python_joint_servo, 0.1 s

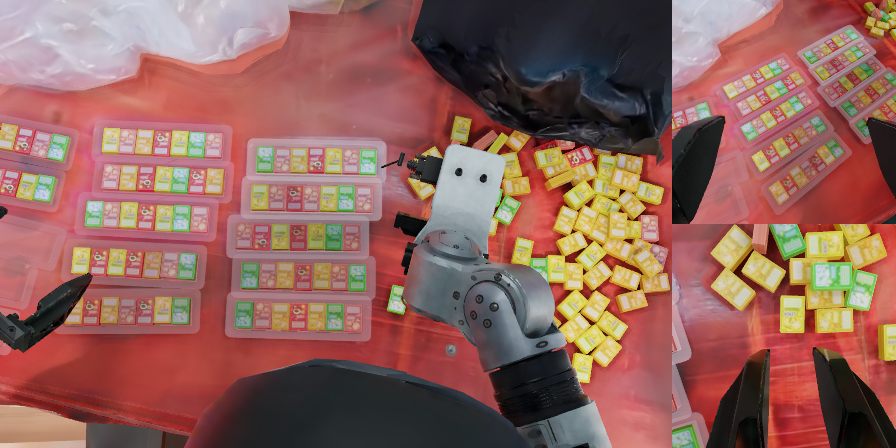R joints -42 -1 25 19 61 49 -55, 291 -28 39, 45 -2 -89, -1 -100 2, 22. L joints 18 18 57 -39 -4 46 -78, 152 276 180, 74 -32 -59, -36 -93 5, 82. Camera 103 27 799, 21 6 -98, 29 -96 0
right.servo_j([-0.734, -0.016, 0.445, 0.337, 1.059, 0.859, -0.955])
right.gripper.move(0.022)
left.servo_j([0.318, 0.322, 0.998, -0.681, -0.065, 0.794, -1.354])
left.gripper.move(0.082)

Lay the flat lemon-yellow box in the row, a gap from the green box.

right.servo_j([-0.785, -0.016, 0.427, 0.408, 1.057, 0.842, -0.919])
